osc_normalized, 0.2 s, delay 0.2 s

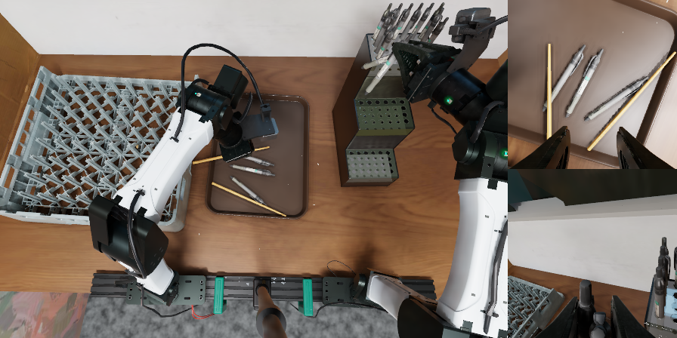R 391 -220 478, 85 49 -20, 43 -86 -28, 19. L 325 49 204, 5 -33 -94, -96 -27 4, 29. Camera 24 19 906, 34 1 -94, 2 -100 -1

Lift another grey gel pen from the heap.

[0.197, -0.018, -0.085, -0.030, -0.023, -0.012, 1.00, 0.066, 0.100, -0.149, -0.004, -0.019, -0.238, 0.37]
